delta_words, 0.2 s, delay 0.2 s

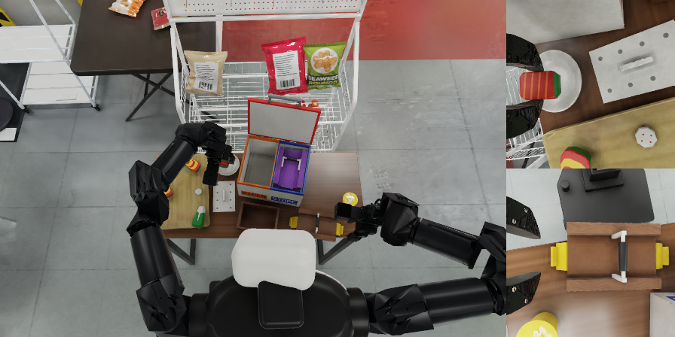R 335 1282 282, -17 99 3, 16 0 99, 47. L -127 1268 553, 2 98 20, -97 -3 25, 38. Camera 1347, -1 93 38, 100 1 0

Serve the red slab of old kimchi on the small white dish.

R right 0 open 1 L right 2 down 8 away 1 tipaway 0 close 3
